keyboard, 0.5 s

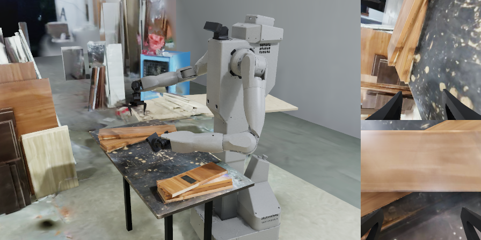R -311 753 2199, 9 85 -52, -99 1 -16, 89. L -182 791 1762, -45 40 80, 49 86 -15, 45. Camera 912, 0 34 94, 100 0 0

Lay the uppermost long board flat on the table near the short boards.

R> d2 f3 s2 L> a40 f4 w60 i4 e12 j12 x1
